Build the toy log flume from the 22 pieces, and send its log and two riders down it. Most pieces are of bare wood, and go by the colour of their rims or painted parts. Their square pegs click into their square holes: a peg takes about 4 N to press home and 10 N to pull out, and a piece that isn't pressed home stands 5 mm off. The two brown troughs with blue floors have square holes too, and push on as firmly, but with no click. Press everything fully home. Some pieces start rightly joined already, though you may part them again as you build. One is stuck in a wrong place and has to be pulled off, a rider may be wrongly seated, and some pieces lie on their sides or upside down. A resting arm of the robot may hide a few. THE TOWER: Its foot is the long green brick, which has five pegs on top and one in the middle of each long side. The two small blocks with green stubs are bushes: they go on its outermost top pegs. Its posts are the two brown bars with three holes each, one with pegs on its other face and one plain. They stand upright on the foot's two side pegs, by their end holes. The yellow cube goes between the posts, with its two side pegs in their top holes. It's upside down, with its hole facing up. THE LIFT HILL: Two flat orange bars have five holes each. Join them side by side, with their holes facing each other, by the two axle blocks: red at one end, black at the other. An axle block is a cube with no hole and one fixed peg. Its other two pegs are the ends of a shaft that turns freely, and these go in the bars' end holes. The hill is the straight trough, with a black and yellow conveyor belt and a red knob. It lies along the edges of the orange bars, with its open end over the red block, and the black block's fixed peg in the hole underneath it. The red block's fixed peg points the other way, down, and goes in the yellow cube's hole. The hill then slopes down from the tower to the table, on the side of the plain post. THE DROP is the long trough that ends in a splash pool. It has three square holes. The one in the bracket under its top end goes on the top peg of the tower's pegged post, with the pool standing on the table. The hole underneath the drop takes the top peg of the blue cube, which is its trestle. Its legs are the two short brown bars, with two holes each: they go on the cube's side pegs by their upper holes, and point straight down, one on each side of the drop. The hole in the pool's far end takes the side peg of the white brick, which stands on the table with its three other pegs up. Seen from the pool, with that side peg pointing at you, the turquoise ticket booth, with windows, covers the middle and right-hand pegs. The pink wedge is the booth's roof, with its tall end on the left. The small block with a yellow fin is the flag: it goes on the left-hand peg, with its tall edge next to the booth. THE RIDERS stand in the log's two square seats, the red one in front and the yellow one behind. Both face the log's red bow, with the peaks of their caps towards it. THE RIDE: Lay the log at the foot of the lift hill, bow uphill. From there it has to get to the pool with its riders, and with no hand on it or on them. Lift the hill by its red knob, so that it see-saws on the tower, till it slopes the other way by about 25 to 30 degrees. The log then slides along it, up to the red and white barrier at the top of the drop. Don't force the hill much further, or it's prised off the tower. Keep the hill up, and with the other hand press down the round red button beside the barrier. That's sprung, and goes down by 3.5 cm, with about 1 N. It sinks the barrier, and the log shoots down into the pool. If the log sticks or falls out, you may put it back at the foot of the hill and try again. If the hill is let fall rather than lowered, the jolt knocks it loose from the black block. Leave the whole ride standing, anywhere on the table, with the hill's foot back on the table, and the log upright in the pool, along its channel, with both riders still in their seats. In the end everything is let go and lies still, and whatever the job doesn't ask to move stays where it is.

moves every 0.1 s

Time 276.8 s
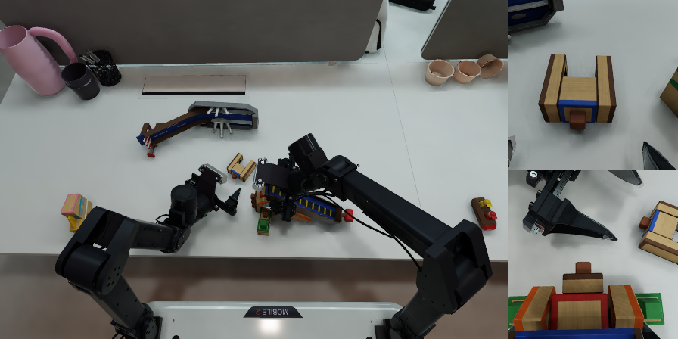C563 R502689330437577508515502599067 L472706347550543575583500444085

L501501509502498502500
L502501509
L501501508
L500503505
L499500504
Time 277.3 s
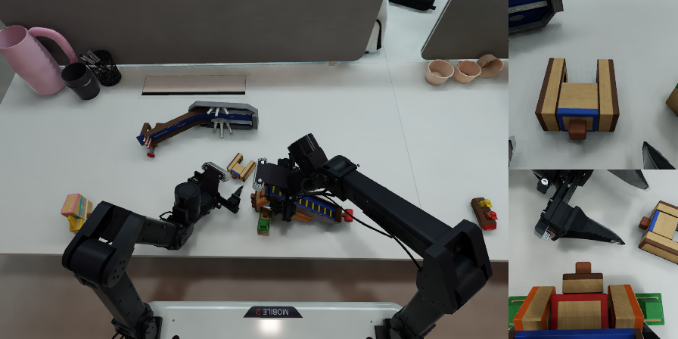C563 R502689330437577508515502599067 L474707349550543575583501444085

L498500503
L498499504
L498499504
L498499503
L499499502
hold
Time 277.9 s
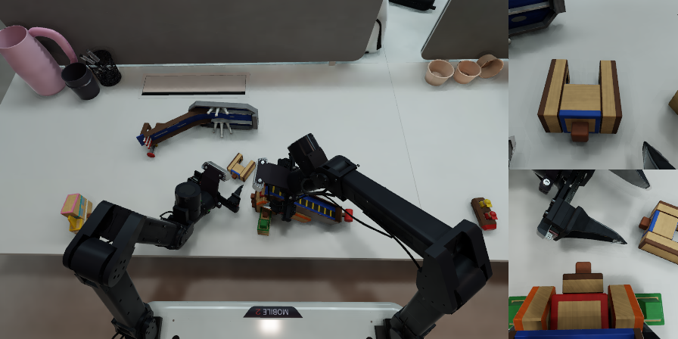C563 R502689330437577508515502599067 L474707349549543576584501445085

hold
hold
hold
L501501502
L502503503
L504504506
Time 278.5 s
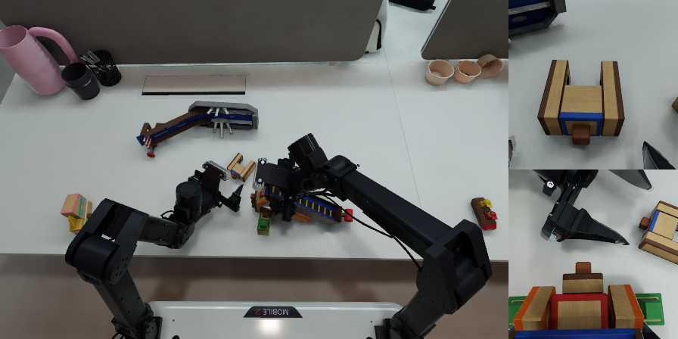C563 R502689330437577508515502599067 L474707350549543576584502445085

L506504508
L507503509
L506504508
L506505508
L505505508
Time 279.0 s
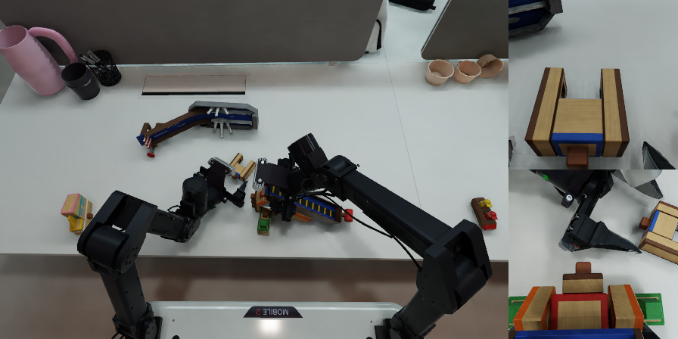C563 R502689330437577508515502599067 L477709354549543576583502445085

L504502506
L503502505
L503503505
L504504505
L502502503
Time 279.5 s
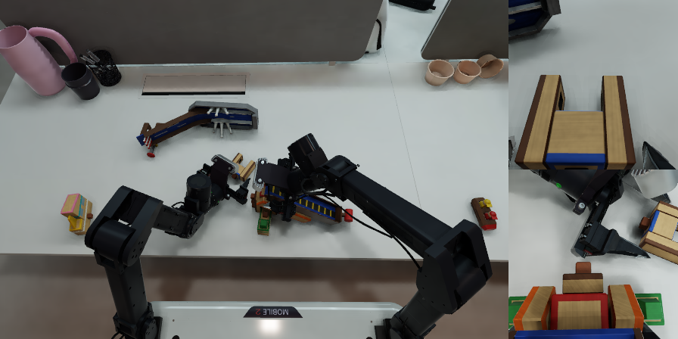C563 R502689330437577508515502599067 L479711357549543576583502445085

L502502503
L502502503
L502502502
hold
L500500500500500499460
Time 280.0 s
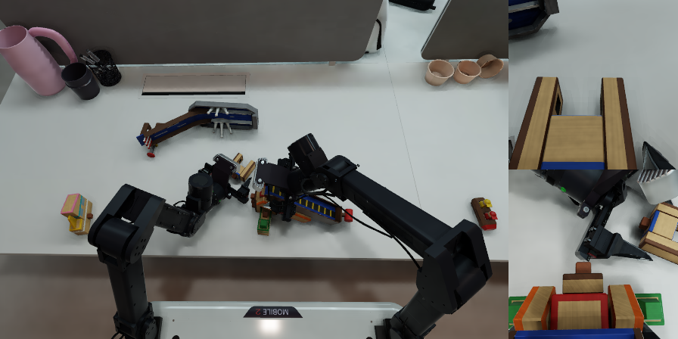C563 R502689330437577508515502599067 L479711358549543576583503445079

L500499501500500499460
L500500500500500500460
L500500500500500500460
L500500500500500500460
L500500500500500500460
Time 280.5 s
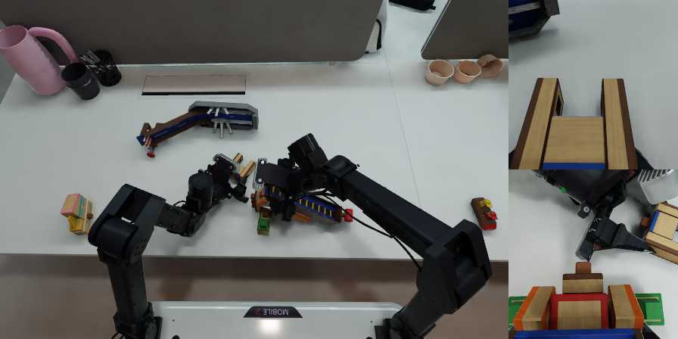C563 R502689330437577508515502599067 L479711358549543576583503445063

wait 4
L500496500
L500491500
L500479503499500502490
L500468507498500504490
L498469511495500511490
L495479512492500518490
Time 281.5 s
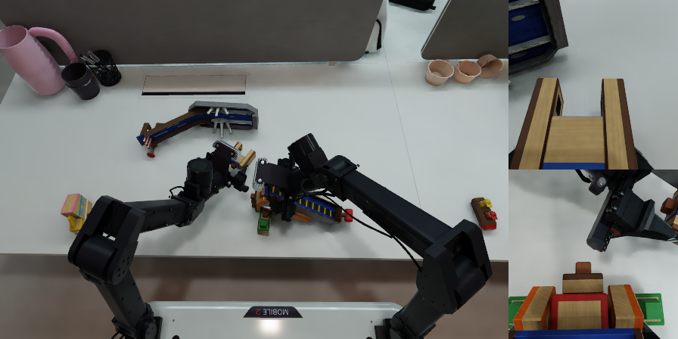C563 R502689330437577508515502599067 L480700362545548575583507445063

L492492508490501522490
L490498505489502522490
L489502502489503522490
L489502501489504521490
L488506498489505521490
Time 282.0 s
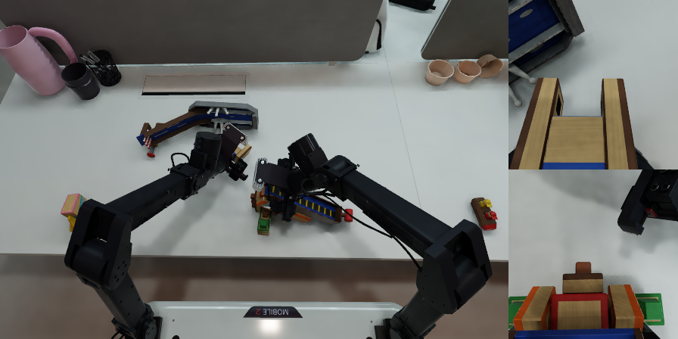C563 R502689330437577508515502599067 L476696366529570565576524440063

L486507495488506521490
L485505493488506520490
L485503493488507520490
L485502491488507520490
L484502489488508520490
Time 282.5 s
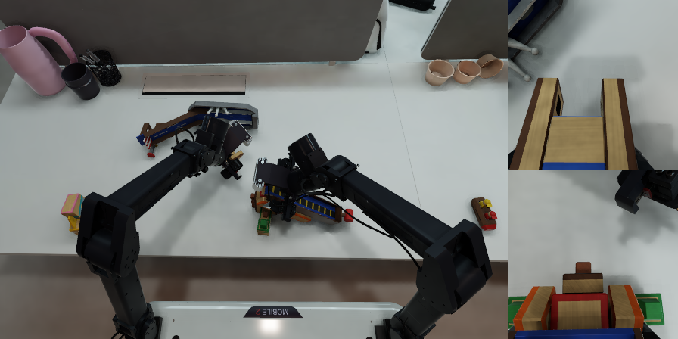C563 R502689330437577508515502599067 L471696365511586550561534429063

L483500487487509519490
L482499486487509519490
L481498485486509518490
L480497483486509518490
L480496481486510517490
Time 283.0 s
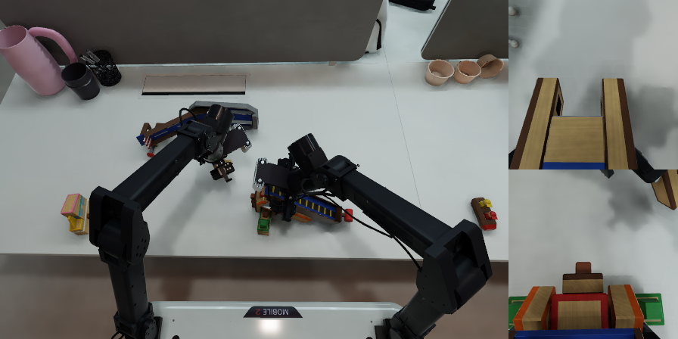C563 R502689330437577508515502599067 L464694361492594533542533415063

L480495481485511517490
L480496481485511517490
L479496480485511517490
L480496480485511515490
L481496481486510514490
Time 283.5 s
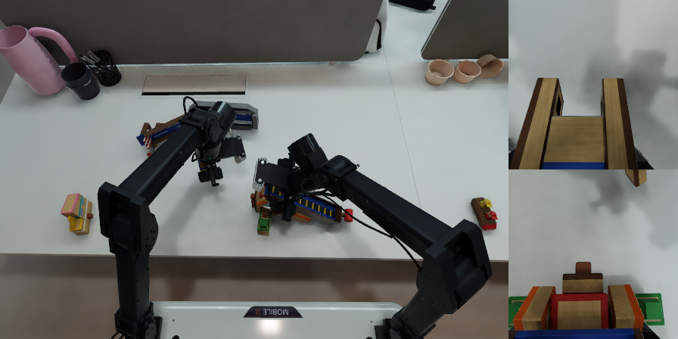C563 R502689330437577508515502599067 L458692356475595517521522405063

L483499483487509512490
L484500484488508511490
L486501486489508509490
L487502487490507509490
L488504488490507509490
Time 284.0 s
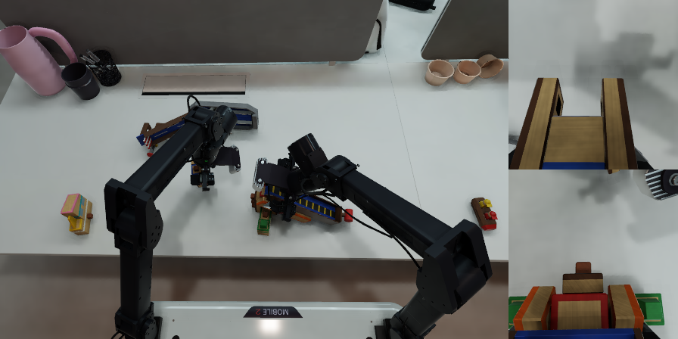C563 R502689330437577508515502599067 L453694351464593507507510401063

L488506489491506508490
L490508490492505506490
L491509491494504505490
L493510493495503504490
L495509495497502503490
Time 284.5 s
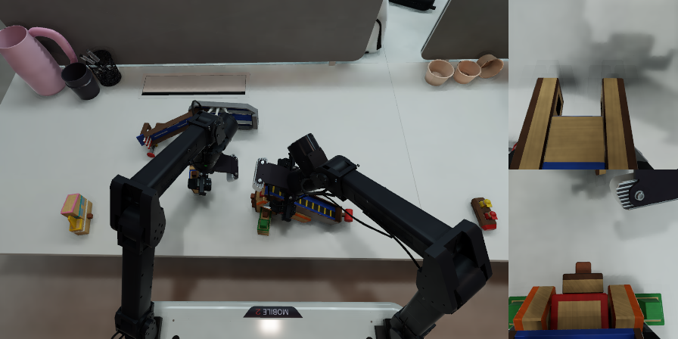C563 R502689330437577508515502599067 L451698349460591503501503400063

L496507496498501503490
L496506496498500503490
L496506496498500502490
L496507496
L497505496
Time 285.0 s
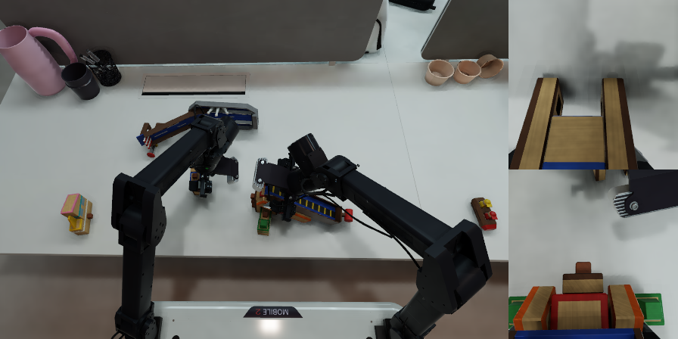C563 R502689330437577508515502599067 L451701350459591503501503400063

L497504496
L497502495498500502490
L497502494497500502490
L498502494497500501490
L498501494497500501490
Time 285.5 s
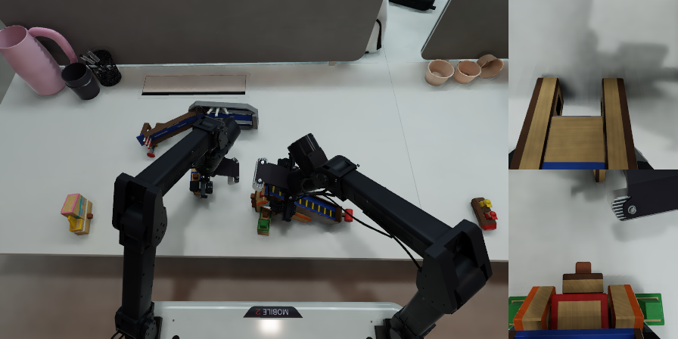C563 R502689330437577508515502599067 L451702350458591504500504400063

L498502494497500501490
L498502494497500501490
L498501495
L499501495
L499501495
L499501496
L499501497
L499501497
L499501498
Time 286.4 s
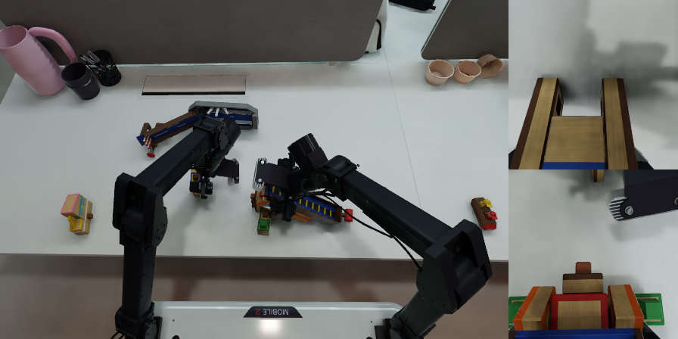C563 R502689330437577508515502599067 L451702349457590503500503400063

L499501499499500500520
L499500500500500500520
L500500501501500500517
L501497506504500500500
L504492507504500500500
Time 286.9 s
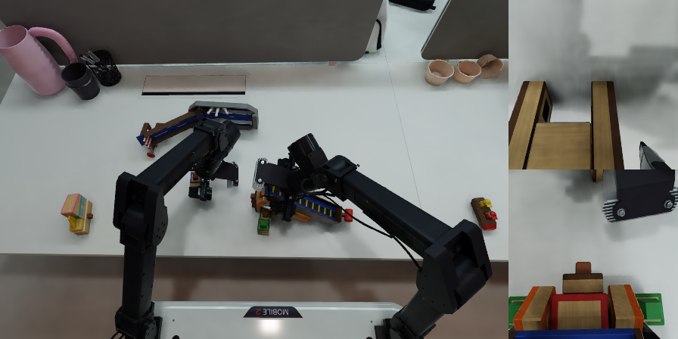C563 R502689330437577508515502599067 L451703347457590499500499400081

L507486508504500499500
L511476509504500499500
L515470508504500499500
L518474516508500494460
L519481524513500488460
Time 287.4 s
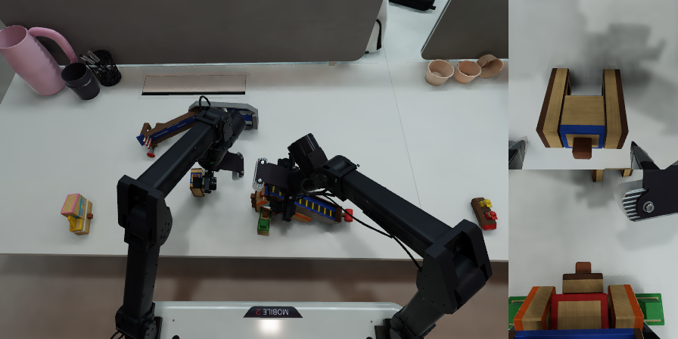C563 R502689330437577508515502599067 L456695350461592503500503400060

L517490533517501484460
L514492540520501483474
L511493544522502484486
L511493545523503484500
L509487545524503484500
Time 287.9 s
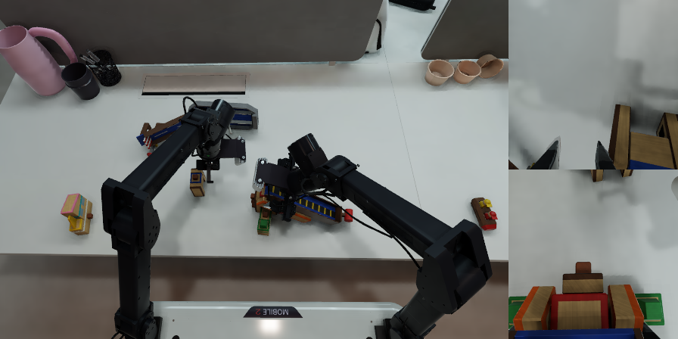C563 R502689330437577508515502599067 L460695363483595524502525403025

L508482546524504485500
L507477545525504486500
L506474544526505487500
L504469542527505488500
L502464541528505489500
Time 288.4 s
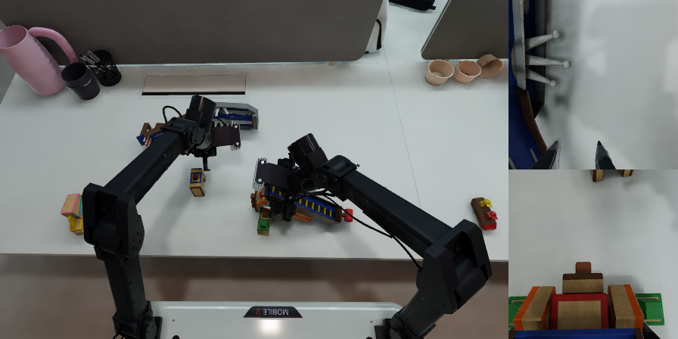C563 R502689330437577508515502599067 L460691377502586552504552414025

L500459538528505491500
L499456535529505491500
L497453531529505492500
L496451529529506493500
L495448525530506495500
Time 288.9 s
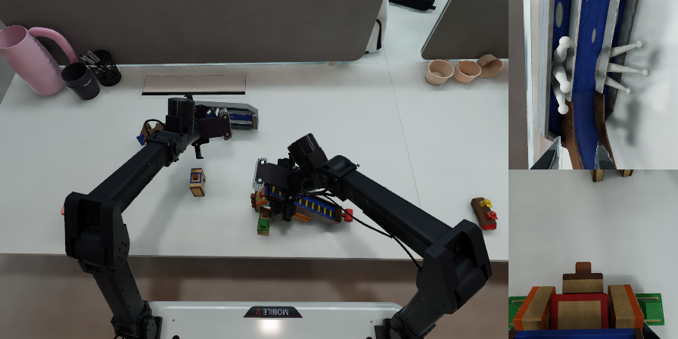C563 R502689330437577508515502599067 L457681387515564576505576435025

L494448522530505496500
L493448518530505497500
L492449515531505498500
L491452511531505499500
L490454508531504500500
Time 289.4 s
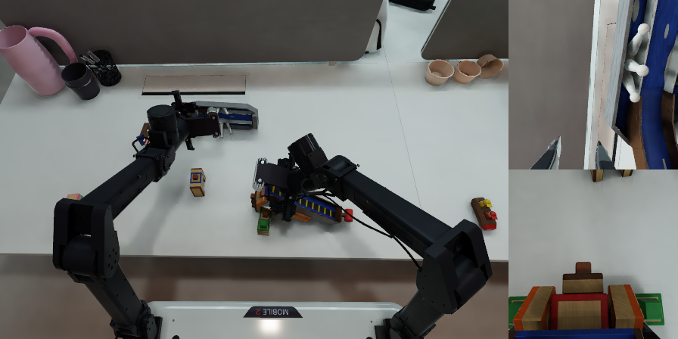C563 R502689330437577508515502599067 L453670390523534591503593464025

L490465503531504501500
L490476500530503501500
L494493500524502501500
L497505501517501500500
L499503501512501500500
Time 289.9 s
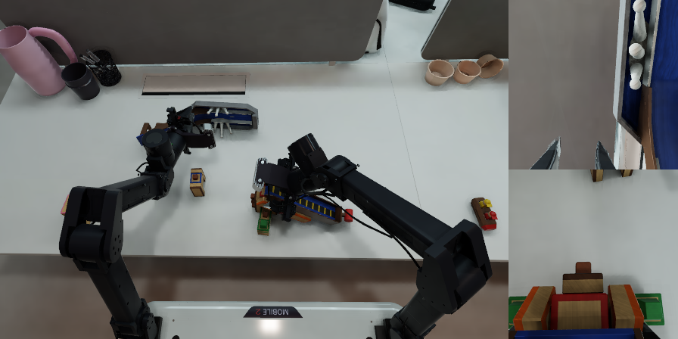C563 R502689330437577508515502599067 L449676389527512596500599487025

L499497501510500500500
L499492502509500499500
L500492502508499499500
L500493502507499499500
L499493502507499499500
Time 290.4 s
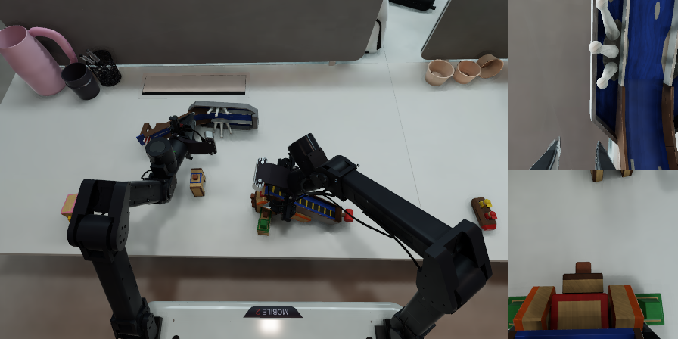C563 R502689330437577508515502599067 L449682388527510596500599489025

L500494502507499499500
L500493502507499499500
L500493503507499499500
L500493504507499499500
L501492506507499499500
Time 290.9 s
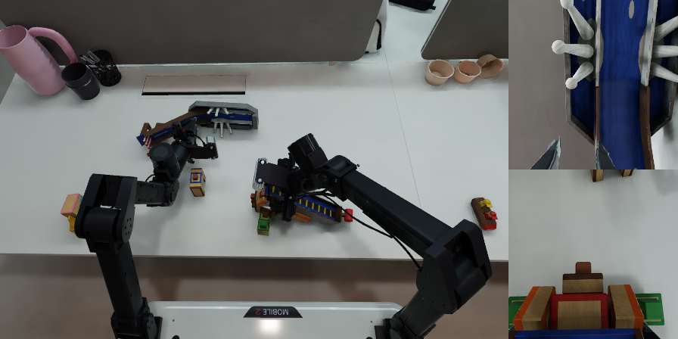C563 R502689330437577508515502599067 L449688388527511596500599489025

L501489508507499499500
L501485508508499499500
L501482509508499499500
L502481510508499499500
L502480511507499499500
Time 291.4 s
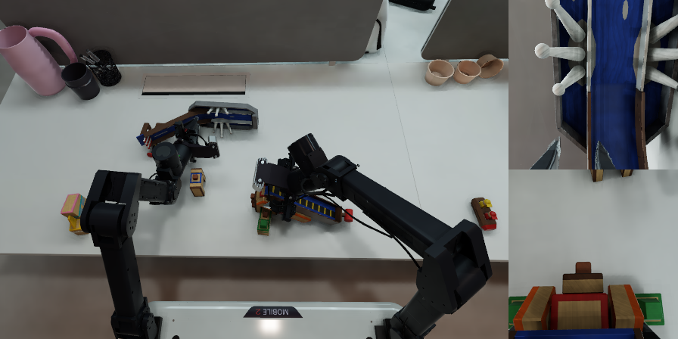C563 R502689330437577508515502599067 L450690391527510596500599490025

L501481509507499499500
L501483508506499499500
L501484506506499499500
L500483505506499499500
L499483504506499499500
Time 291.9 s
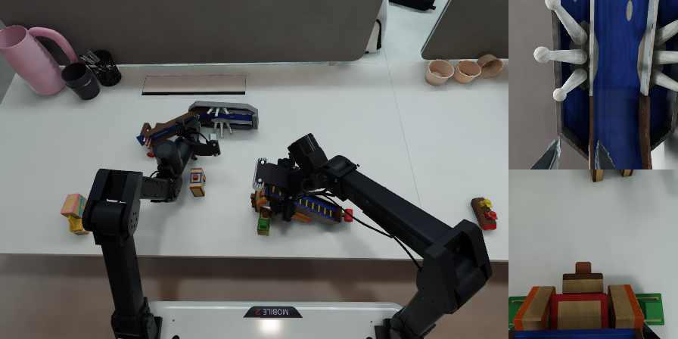C563 R502689330437577508515502599067 L451690392528509596500600490025

L500483504506499499500
L500483503506499499500
L500483503506499499500
L499485503505499499500
L499489502504499500500
L500493501
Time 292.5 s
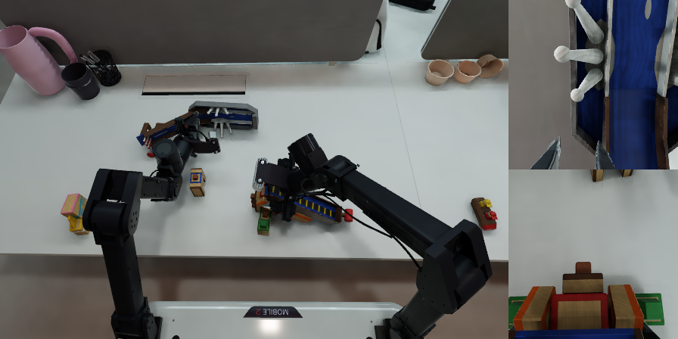C563 R502689330437577508515502599067 L451687393527505596501600494025

L500495500
L500497500
L500498500
hold
hold
L501500502
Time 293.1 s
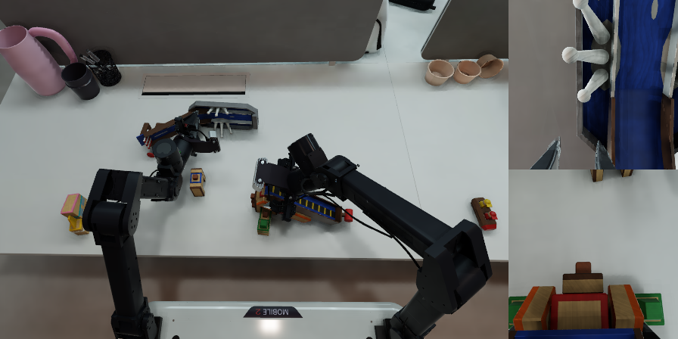C563 R502689330437577508515502599067 L451686393527504596501600496025

L502501504
L503501508
L503504510
L504508511
L504509511
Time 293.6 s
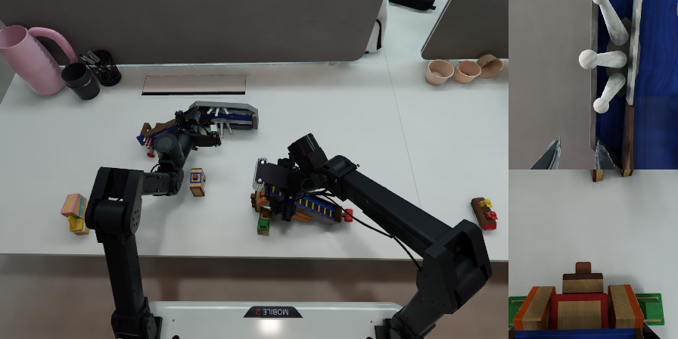C563 R502689330437577508515502599067 L451683397526502597501600498025

L503509511
L503508510
L502509507
L502509506
L502509507
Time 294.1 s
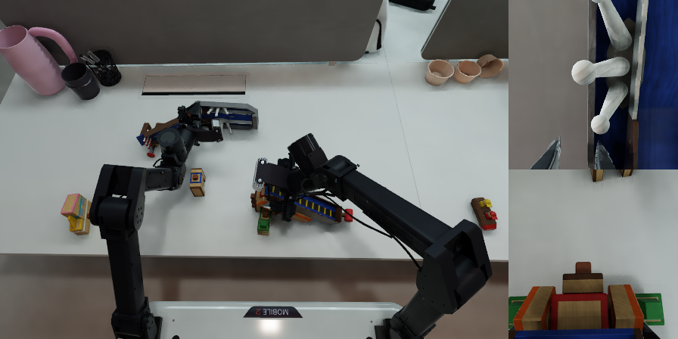C563 R502689330437577508515502599067 L453684401526502597501600498025

L502508508
L501508505
L501508504
L501508505
L501508504
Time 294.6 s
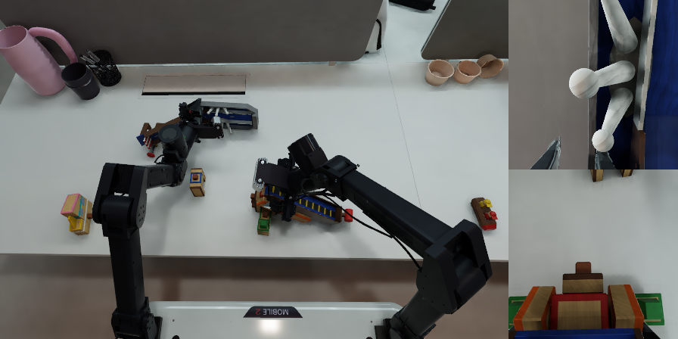C563 R502689330437577508515502599067 L453684404526502597501600498025

L500508501
L500508500498500500476
L500508500498500500476
L500506500499500500488
hold
